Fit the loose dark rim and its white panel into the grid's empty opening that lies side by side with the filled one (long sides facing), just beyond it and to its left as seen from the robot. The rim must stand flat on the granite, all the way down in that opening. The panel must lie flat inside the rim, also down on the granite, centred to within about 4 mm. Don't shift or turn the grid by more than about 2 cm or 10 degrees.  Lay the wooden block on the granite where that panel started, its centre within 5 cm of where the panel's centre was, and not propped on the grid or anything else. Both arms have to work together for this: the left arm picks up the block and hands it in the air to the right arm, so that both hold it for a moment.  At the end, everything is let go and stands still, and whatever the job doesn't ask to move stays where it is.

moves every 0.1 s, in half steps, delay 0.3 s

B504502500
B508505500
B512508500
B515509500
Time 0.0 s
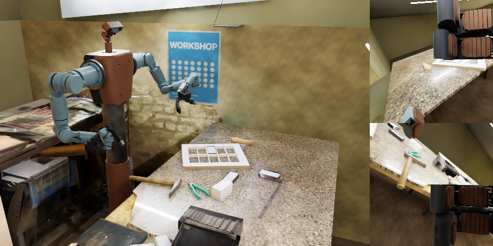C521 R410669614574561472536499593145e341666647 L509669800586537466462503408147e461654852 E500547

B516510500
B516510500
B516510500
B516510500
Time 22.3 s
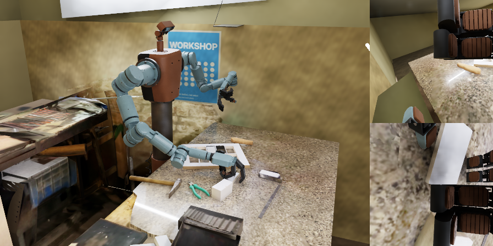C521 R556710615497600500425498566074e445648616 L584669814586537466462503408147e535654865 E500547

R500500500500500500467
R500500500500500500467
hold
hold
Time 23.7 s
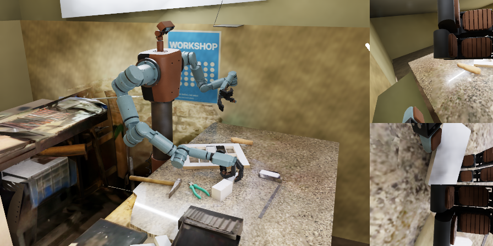C521 R556710615497600500425498566047e445648616 L584669814586537466462503408147e535654865 E500547

R491464620497480510500
R492466622499478509500
R490474623498478512500
R491482625498478512500
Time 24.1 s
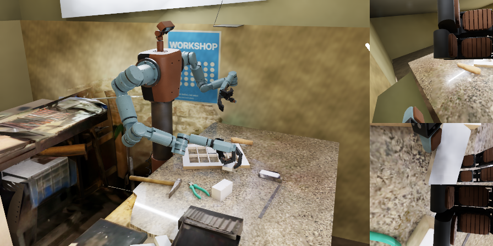C521 R555697630491599495419496558047e442648615 L584669813586537465462503408147e535654865 E500547

R492492627498478512500
R493498624496478512500
R492500627496478512500
R492500627496478510500
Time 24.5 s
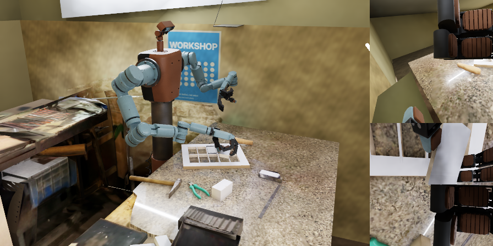C521 R553694654483598490412489546047e446649619 L584669813586537465462503408147e535654865 E500547

R493506609495480509500
R494512591497482508500
R498514548500492504500
R500516511
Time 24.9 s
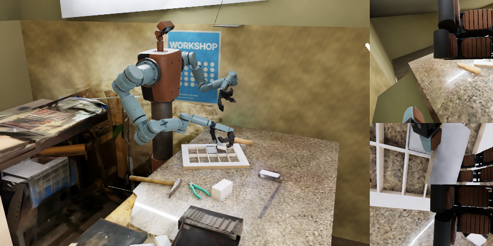C521 R551694684476595482406482529047e459649630 L584669813586537465462503408147e535654865 E500547

R500510500
hold
hold
hold
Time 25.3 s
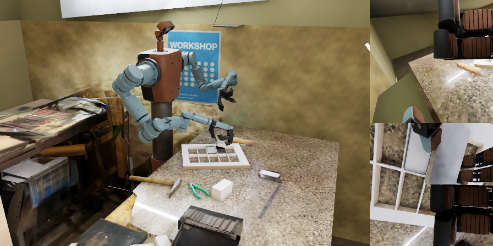C521 R551697694475595480405480524047e463649635 L584669814586537466462503408147e535654865 E500547

R502508499499498498500
R503514501
R503514501497500499500
R503512503498500496500
R501512502
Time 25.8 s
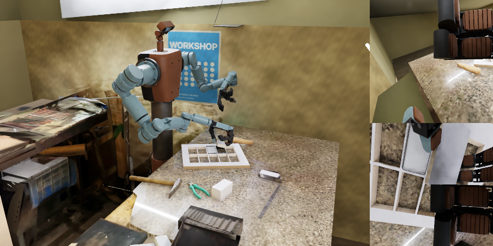C521 R551698694476595480405481523047e462650635 L584669814586537466462503408147e535654865 E500547

R500508500
R500506500
R500508500
R500508500
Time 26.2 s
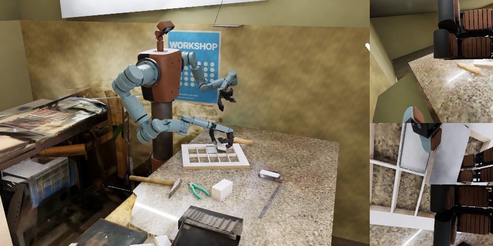C521 R552701693477595479405482524047e461651636 L584669814586537466462503408147e535654865 E500547

R498508501
R501506502500502500500
R503504501
R503502501500502500500
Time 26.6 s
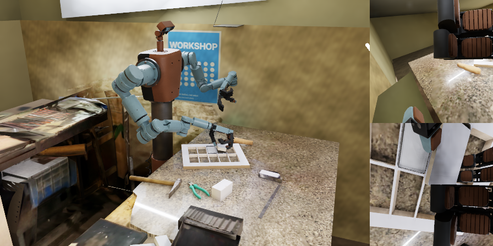C521 R552702693477595479405482524047e461651637 L584669814586537466462503408147e535654865 E500547

R504502500499504498500
R505502502498502496500
R503502503500502496500
hold
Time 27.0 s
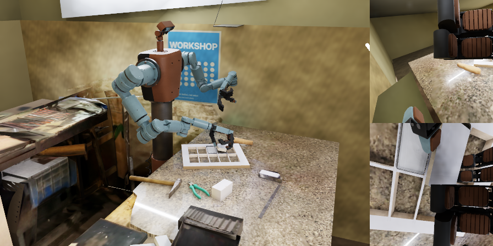C521 R552703693477595480405483525047e461652638 L584669814586537466462503408147e535654865 E500547

R500502500499500492500
R500502500498498486500
R499504498500496485500
R499506498500496485500
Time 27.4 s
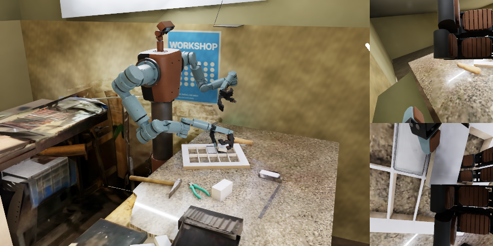C521 R553703694481596480405486526047e460653639 L584669814586537466462503408147e535654865 E500547

R498506494499498487500
R498506496501496491500
R498506496499494492500
R498506496498494490500
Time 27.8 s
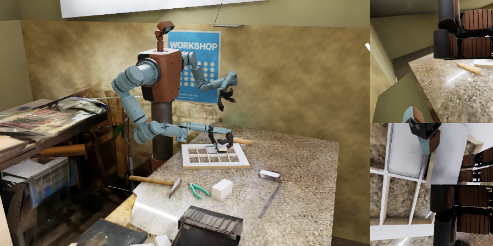C521 R553703695492598481403496524047e458654639 L584669814586537466462503408147e535654865 E500547

R501504497501496491500
R500502496
hold
hold
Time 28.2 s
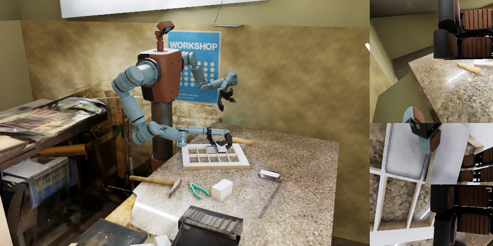C521 R552705695500598482402504520047e456654637 L584669814586537466462503408147e535654865 E500547

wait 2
R500498504503500501500
R499494509504498500500
R499496509506498500500
R500502504506500500500
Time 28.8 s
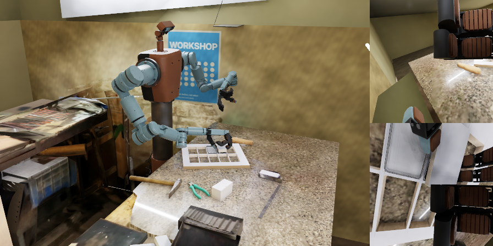C521 R552705695501598482402505520047e456654636 L584669814586537466462503408147e535654865 E500547

hold
R500502500506500500500
R501504502511500500500
hold
